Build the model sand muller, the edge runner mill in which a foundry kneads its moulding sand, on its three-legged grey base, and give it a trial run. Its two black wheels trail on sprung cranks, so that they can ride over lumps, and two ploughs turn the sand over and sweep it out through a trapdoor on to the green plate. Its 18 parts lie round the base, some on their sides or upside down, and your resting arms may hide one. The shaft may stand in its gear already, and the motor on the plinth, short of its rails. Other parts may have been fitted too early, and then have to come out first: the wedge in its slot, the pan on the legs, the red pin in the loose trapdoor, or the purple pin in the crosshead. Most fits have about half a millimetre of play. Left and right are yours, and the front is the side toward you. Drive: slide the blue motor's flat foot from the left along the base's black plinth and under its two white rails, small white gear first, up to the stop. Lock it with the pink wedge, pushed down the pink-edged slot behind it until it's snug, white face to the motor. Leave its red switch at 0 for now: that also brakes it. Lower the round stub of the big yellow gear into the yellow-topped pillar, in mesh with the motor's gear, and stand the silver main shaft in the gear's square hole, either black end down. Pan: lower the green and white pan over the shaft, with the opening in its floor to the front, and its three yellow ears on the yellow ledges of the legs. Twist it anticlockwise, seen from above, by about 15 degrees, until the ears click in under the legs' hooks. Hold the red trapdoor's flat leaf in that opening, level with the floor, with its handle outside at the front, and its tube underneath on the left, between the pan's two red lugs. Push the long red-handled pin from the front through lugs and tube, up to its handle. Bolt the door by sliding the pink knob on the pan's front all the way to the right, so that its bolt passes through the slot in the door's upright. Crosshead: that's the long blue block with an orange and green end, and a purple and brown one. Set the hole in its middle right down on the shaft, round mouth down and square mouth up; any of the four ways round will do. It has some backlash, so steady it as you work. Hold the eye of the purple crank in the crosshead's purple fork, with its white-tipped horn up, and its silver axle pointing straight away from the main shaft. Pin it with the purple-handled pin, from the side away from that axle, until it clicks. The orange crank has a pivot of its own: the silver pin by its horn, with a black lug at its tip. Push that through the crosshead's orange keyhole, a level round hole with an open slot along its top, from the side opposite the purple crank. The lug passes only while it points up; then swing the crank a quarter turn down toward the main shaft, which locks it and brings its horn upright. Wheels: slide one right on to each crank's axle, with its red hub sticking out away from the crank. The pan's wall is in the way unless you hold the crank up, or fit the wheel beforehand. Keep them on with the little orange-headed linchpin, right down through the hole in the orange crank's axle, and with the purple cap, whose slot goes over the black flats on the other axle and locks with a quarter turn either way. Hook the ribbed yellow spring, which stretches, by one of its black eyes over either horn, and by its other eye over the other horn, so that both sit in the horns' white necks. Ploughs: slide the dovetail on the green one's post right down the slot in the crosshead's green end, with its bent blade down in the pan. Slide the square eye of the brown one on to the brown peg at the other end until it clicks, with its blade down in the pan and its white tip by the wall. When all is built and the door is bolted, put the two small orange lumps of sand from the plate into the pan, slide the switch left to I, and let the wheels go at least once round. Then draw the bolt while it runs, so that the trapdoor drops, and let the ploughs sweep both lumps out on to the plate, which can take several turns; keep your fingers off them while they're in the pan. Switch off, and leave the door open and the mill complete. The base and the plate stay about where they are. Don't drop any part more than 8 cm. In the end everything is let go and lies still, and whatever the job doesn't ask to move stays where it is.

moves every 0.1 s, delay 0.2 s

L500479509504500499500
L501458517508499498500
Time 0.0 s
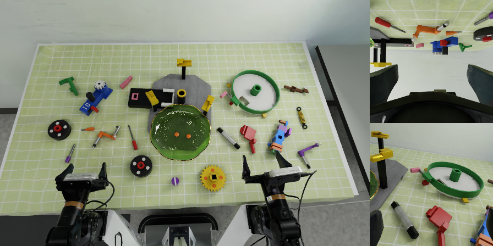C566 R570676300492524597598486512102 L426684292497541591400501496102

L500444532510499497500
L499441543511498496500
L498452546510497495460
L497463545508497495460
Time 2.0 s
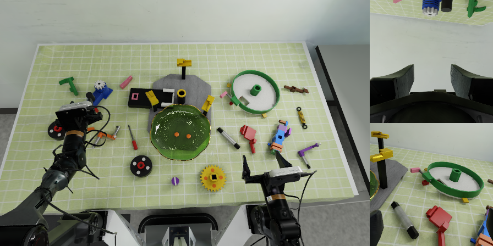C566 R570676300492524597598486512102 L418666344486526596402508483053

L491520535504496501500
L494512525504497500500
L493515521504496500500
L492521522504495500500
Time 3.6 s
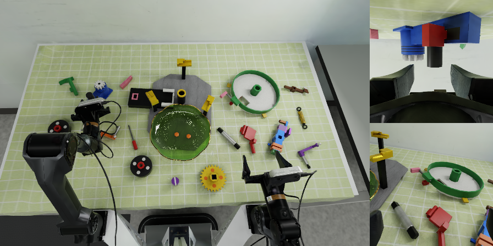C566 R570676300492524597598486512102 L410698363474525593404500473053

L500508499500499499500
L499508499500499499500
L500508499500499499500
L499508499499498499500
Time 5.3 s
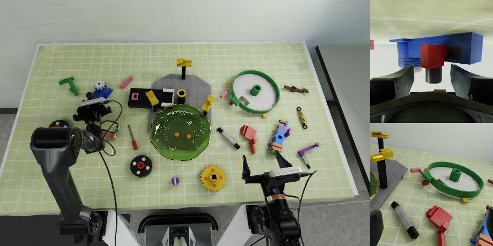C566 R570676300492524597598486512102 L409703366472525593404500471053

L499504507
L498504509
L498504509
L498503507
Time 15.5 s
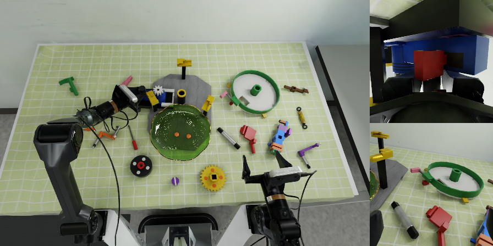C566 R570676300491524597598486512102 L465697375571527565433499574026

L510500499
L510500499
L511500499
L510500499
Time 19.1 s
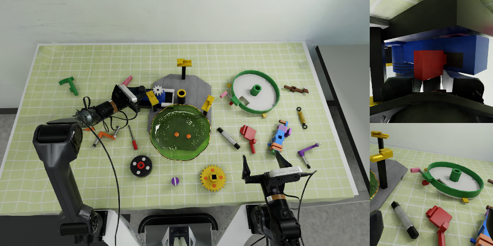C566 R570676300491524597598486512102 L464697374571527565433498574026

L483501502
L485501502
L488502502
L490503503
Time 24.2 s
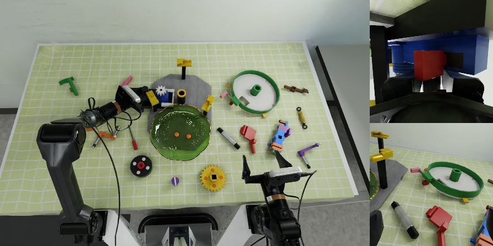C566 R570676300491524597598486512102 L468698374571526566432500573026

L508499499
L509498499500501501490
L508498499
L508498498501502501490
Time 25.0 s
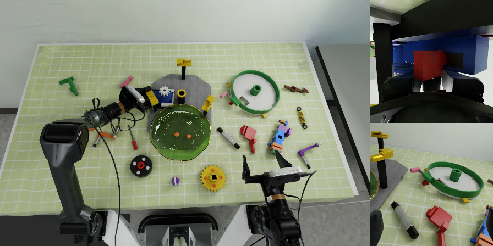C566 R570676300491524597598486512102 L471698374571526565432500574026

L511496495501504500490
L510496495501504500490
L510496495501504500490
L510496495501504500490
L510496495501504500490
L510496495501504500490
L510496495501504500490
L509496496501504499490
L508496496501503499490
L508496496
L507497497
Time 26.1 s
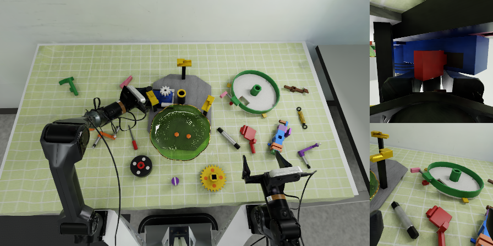C566 R570676300491524597598486512102 L472698374571527565433499574026

L505498498
L502499499500501500490
L500501500500500500490
L498502501499499500490
L497503501
L497503501499499501517
L497503501500499501517
L497503501500499501513
L492507503499498501500
L492508503499498501500
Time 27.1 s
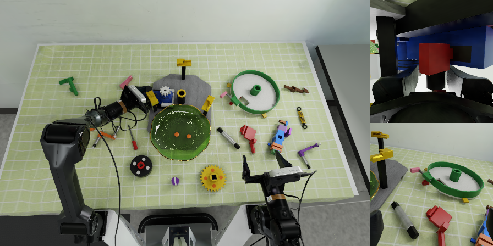C566 R570676300491524597598486512102 L473696374572526564434499575041

L492507503499497501500
L492508503498498502500
L493508502498498502500
L493507502499498502500
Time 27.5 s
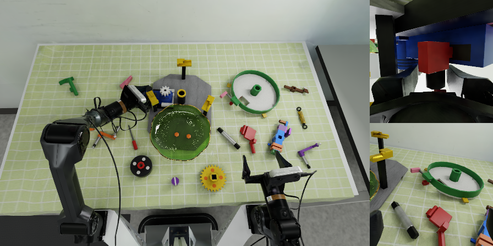C566 R570676300491524597598486512102 L473696374573525564434499575041

L493507502
L494507502
L494506502
L496506501
L496505501
L497505501
L498503501
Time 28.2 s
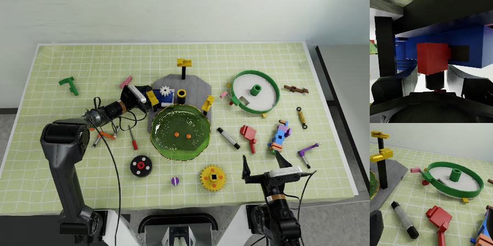C566 R570676300491524597598486512102 L473696374572526564434498575042

hold
hold
hold
hold
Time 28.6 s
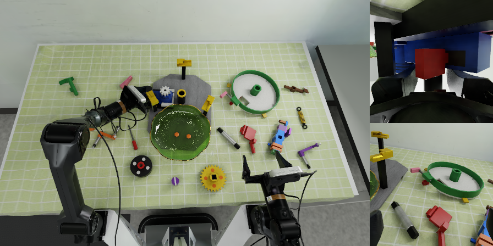C566 R570676300491524597598486512102 L472698374572527564433498575042

L492497493
L483494485500499499500
L471490487503497500500
L464484492507496500500
L474484497507497500500
L474485504509495502500
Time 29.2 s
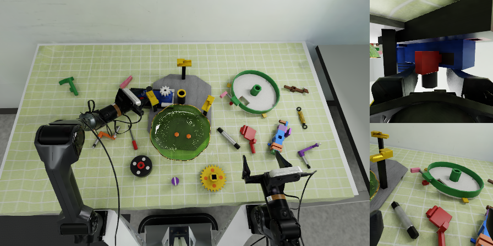C566 R570676300491524597598486512102 L466698371569528566431499572042

L469485511511492504500
L467485514511491505500
L464487519510489507500
L464489523509488509500
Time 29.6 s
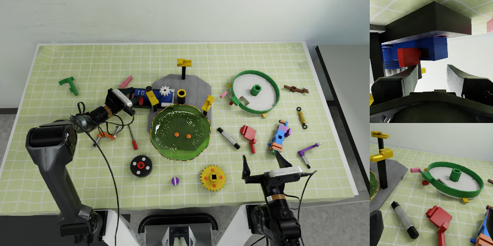C566 R570676300491524597598486512102 L455696372564526573427490568042

L469490522508489509500
L467491524506488510500
L465493526505487511500
L469495523503488510500
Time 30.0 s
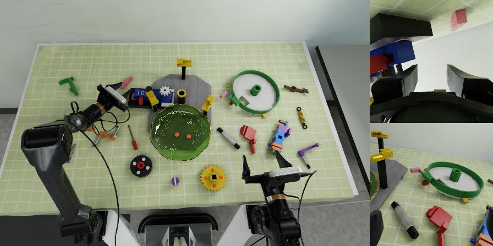C566 R570676300491524597598486512102 L444695378552526581422477558042

L466496523502487510500
L464498524501486511500
L468498521501487510500
L466499520499486510500
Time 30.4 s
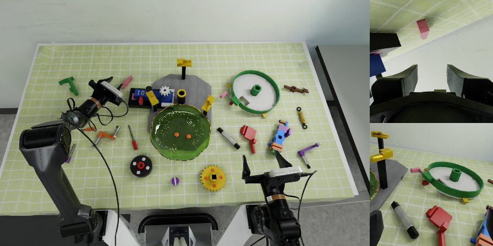C566 R570676300491524597598486512102 L434695385538530588419465547042

L463501520497485511500
L469500517497488509500
L467501516495487509500
L463502516494485509500
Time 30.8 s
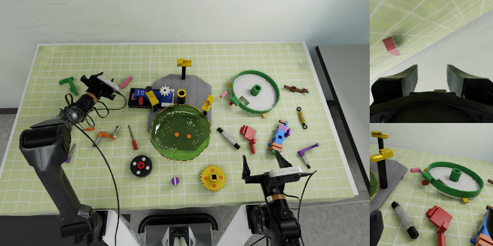C566 R570676300491524597598486512102 L423696391520536591418455536042

L471501512495488507500
L471502510492488507500
L469503509490487507500
L469506506485486507500
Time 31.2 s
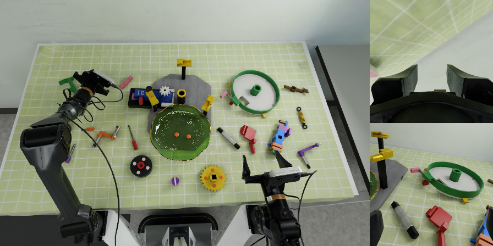C566 R570676300491524597598486512102 L412698395504543590419448528042

L473507503482486505500
L483508497480488502500
L494509494478491499500
L508508490477497496500
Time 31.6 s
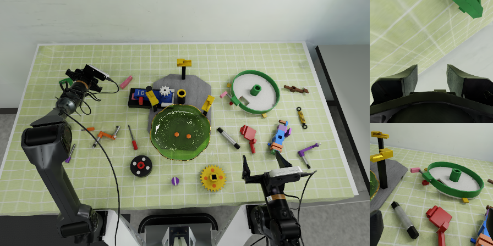C566 R570676300491524597598486512102 L401700396486558580419446525042

L520507488476502492500
L531504485478505489500
L537502484480508488500
L543499483482510487500
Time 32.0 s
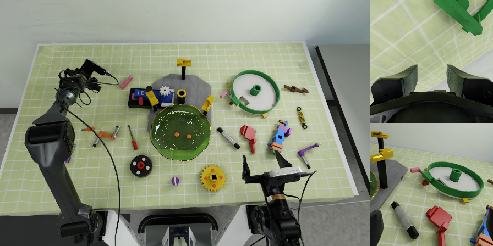C566 R570676300491524597598486512102 L402703392485577562416457533042

L546496483483512487500
L548493484485514487500
L546492485488514487500
L537493488491511490500
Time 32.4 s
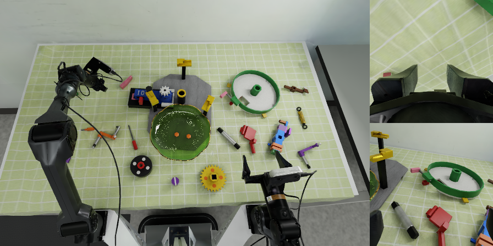C566 R570676300491524597598486512102 L414702387502589546416477549042

L531499494495507492500
L526504500497504494500
L523506503498502495500
L521505503499501496500
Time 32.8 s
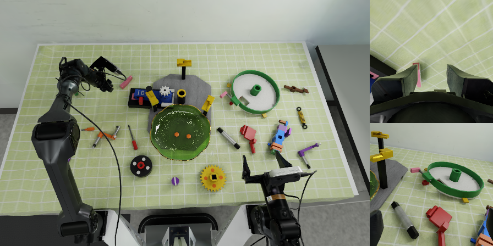C566 R570676300491524597598486512102 L424701384516592536420491559042

L518503503499501496500
L516501503500500496500
L514501503500500496500
L514501503500500497500
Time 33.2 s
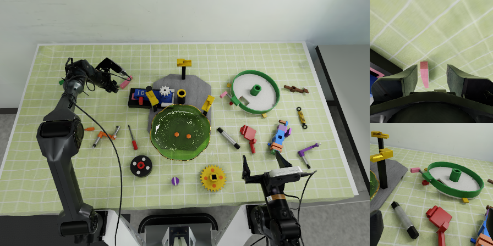C566 R570676300491524597598486512102 L429704385519592534421494561042

L514500503500500497500
L513499503500500497500
L511498503500499497500
L508497502
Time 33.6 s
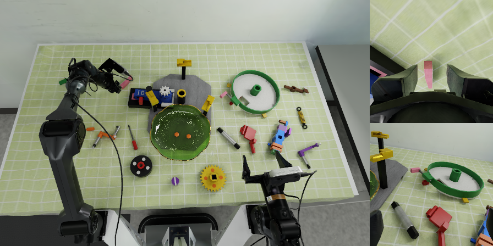C566 R570676300491524597598486512102 L431706385521592533421496561042

L507497501
L506496501
L506496501
L506496501
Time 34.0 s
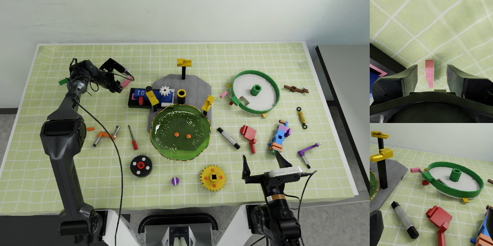C566 R570676300491524597598486512102 L432706386522592533421497561042

L505497501
L504498500
L502499500
hold
hold
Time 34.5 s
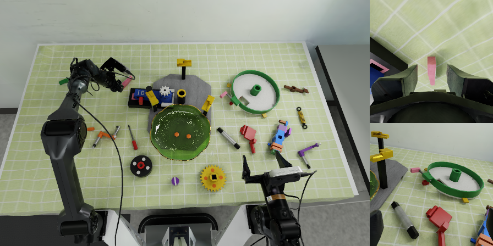C566 R570676300491524597598486512102 L434705386523591534421498561042

hold
L502505502
L504510504501499501500
L504513506
L504513507
L502511507
L499506506
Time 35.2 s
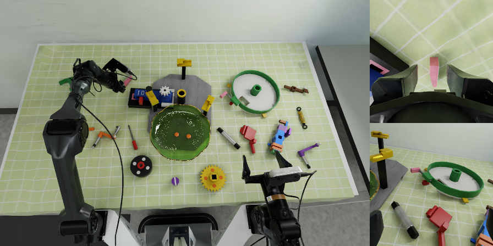C566 R570676300491524597598486512102 L436708386523591533420498560042

L499505507
L499505507
L500507508
L500507507
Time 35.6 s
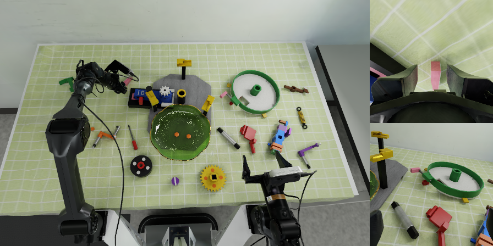C566 R570676300491524597598486512102 L436711387523592533420498560042

L499504506
L499501505
L498500505
L498499505
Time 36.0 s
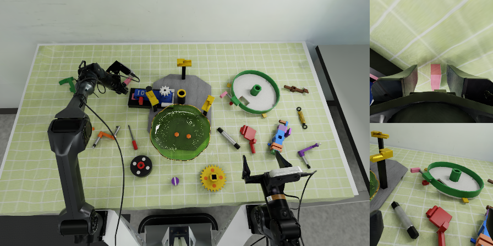C566 R570676300491524597598486512102 L437713388523592533420499560042

L498500504
L498500503
L499500502
hold
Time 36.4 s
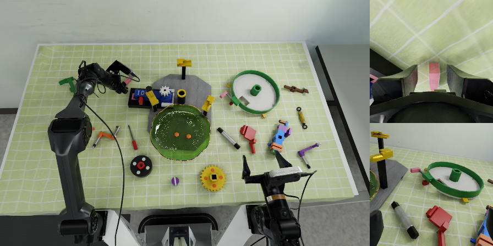C566 R570676300491524597598486512102 L436713389523591534420497560042

hold
L499501500500500500460
L499500500500500500460
L499500500500500500474
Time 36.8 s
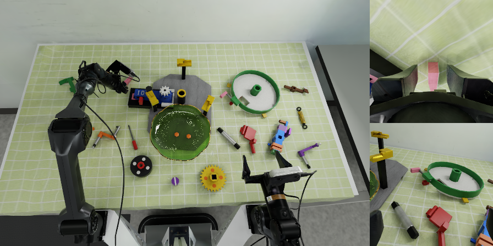C566 R570676300491524597598486512102 L436713389522591535420497560034

L499500500500500500486
L499500500500500500486
L499500500500500500486
hold
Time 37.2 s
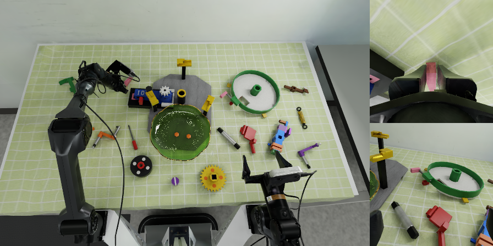C566 R570676300491524597598486512102 L436713389522591535420497560015

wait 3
L500486499
L499471498
L488463487497503500490
L478457477496506501490
L470465470497507501490
L467477467498508501490
L468489464498508500490
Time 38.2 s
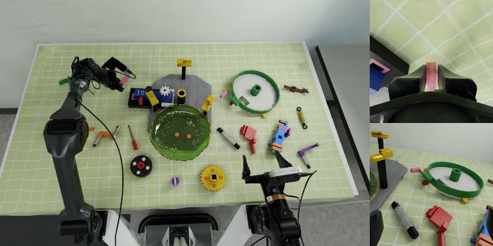C566 R570676300491524597598486512102 L433704385523592531422499562015

L482494473498506498490
L485495472499506498490
L485494468500506497490
L483494463500507497490
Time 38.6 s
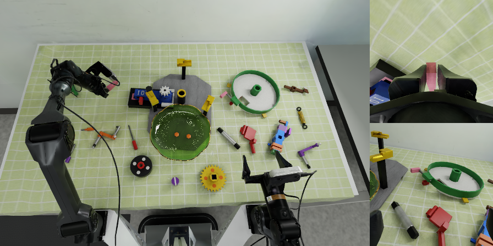C566 R570676300491524597598486512102 L422702375524593527426500568015

L487493475501505498490
L488496475503504498490
L490499472503503497490
L493501470504504497490
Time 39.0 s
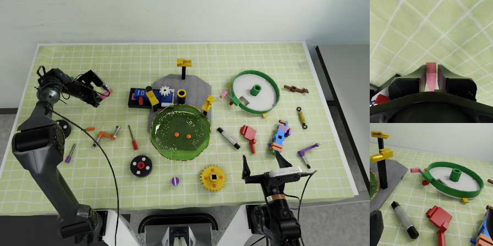C566 R570676300491524597598486512102 L417702365528593524431502572015

L493501475503504497490
L496498485503502498490
L501501495503501499490
L504504500
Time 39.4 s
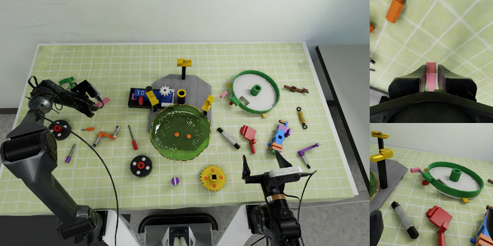C566 R570676300491524597598486512102 L414703356531592524434503576015

L505506502
L507507502
L508508501
L508510500501500498490
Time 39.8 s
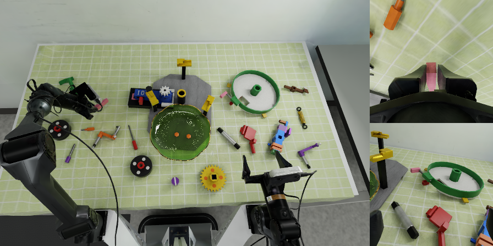C566 R570676300491524597598486512102 L413705356531591527434500575015

L508510499
L508510499
L507507499
L506505499
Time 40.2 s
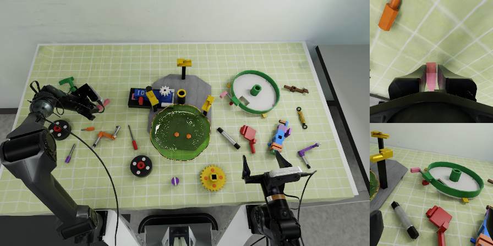C566 R570676300491524597598486512102 L414707356531591528434499575015

L506503498
L506502498
L506501498
L505501498
